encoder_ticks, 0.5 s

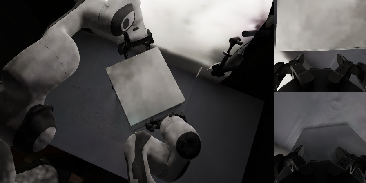R joints 30 -9 -15 -156 23 165 89, 454 -123 181, 27 22 -94, -64 76 -1, 85. L joints -2 36 -8 -79 -12 105 84, 657 81 207, -22 -25 -94, -71 70 -2, 85. Camera 305 -75 1084, 22 10 -97, 41 -91 0
2393,1942,1880,274,2305,3922,3061,85,2020,2462,1954,1144,1910,3240,3004,85

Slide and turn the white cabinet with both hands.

2413,1983,1816,370,2408,3842,2855,85,2012,2478,1946,1155,1901,3239,2960,85
